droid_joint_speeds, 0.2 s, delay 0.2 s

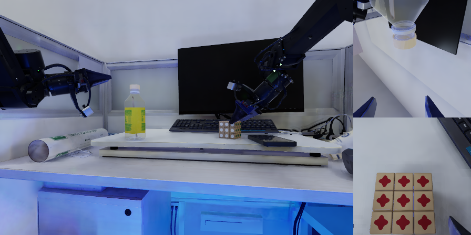R joints -3 139 127 -45 -36 -44, 591 -226 116, 44 56 -70, 79 -62 0, 87. L joints 6 128 82 77 64 155, 543 188 247, 47 -86 20, 88 48 -1, 46. Camera -27 -11 145, 100 -2 -3, -2 -100 -1

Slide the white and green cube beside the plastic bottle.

[0.03, 0.08, 0.05, 0.05, 0.01, 0.03, 0.00, 0.00, 0.00, 0.00, 0.00, 0.00, 0.00, 0.47]
